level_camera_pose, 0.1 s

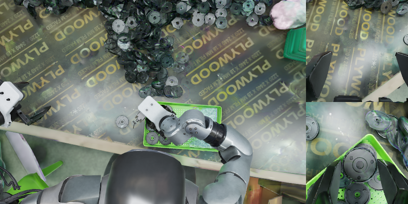R 15 816 48, -34 88 33, 69 -1 72, 42. L -294 679 83, 51 70 49, 69 0 -72, 81. Camera 878, 2 99 10, 100 -2 0
R504704262466588533569499572042 L427670271551570549569500428081

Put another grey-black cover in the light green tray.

R507703262466587535571499571028 L427670271551570549569500428082
